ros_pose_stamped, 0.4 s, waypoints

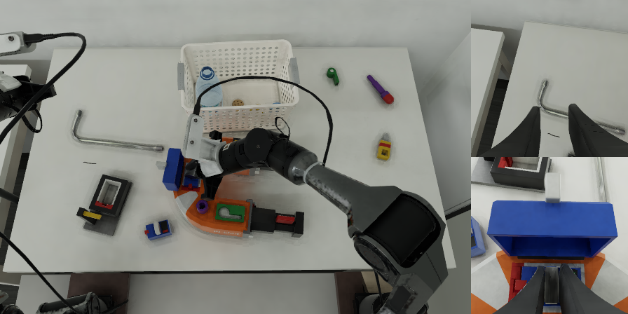R 282 86 103, 9 65 -75, 99 -13 0, 10. L 356 359 304, 65 12 -75, 17 -98 0, 21. Camera 2 5 856, 39 -1 -92, -1 -100 1
right_pose: {position: {x: 0.2817, y: 0.0862, z: 0.1029}, orientation: {x: -0.703, y: -0.618, z: -0.266, w: 0.231}}
right_gripper: {position: 0.0097}
left_pose: {position: {x: 0.3562, y: 0.3595, z: 0.3043}, orientation: {x: -0.931, y: -0.081, z: -0.354, w: 0.032}}
left_gripper: {position: 0.0211}

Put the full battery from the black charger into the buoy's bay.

right_pose: {position: {x: 0.2810, y: 0.0862, z: 0.0957}, orientation: {x: -0.703, y: -0.618, z: -0.263, w: 0.233}}
right_gripper: {position: 0.0000}
left_gripper: {position: 0.0216}
